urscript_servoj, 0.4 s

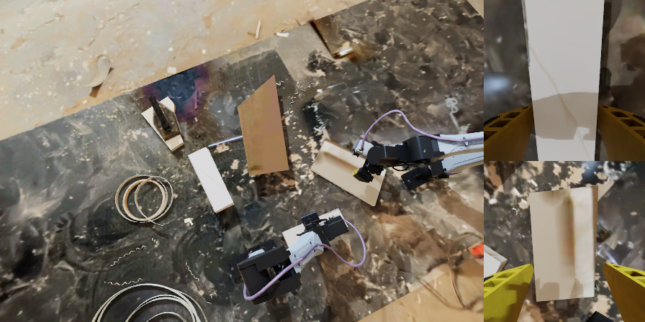R joints 66 85 60 -49 9 31, 148 -127 112, 25 18 -95, 56 -83 -1, 94. L joints -91 83 35 -25 1 2, -7 134 19, -1 -29 -96, -100 5 0, 79. Camera 114 395 1023, 25 -11 -96, -42 -91 0
servoj([1.1580, 1.4853, 1.0487, -0.8577, 0.1583, 0.5402]) # right
rq_move(0) # right
servoj([-1.5920, 1.4567, 0.6177, -0.4447, 0.0091, 0.0269]) # left
rq_move(42) # left

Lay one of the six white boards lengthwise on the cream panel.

servoj([1.1607, 1.4870, 1.0565, -0.8586, 0.1633, 0.5432]) # right
servoj([-1.5949, 1.4538, 0.6228, -0.4245, 0.0105, 0.0235]) # left
rq_move(154) # left
